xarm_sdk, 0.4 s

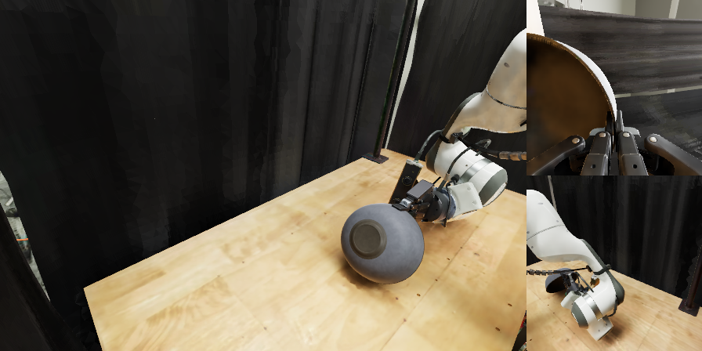R 478 60 148, 8 96 27, 0 -27 96, 5. Camera 262 568 481, 71 -52 -48, -58 -82 2
arm.set_servo_cartesian([477.6, 59.5, 148.3, 74.5, -1.2, 175.8])
arm.set_gripper_position(50)

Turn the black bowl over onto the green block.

arm.set_servo_cartesian([481.1, 58.7, 142.5, 73.8, -0.1, 175.4])
arm.set_gripper_position(196)
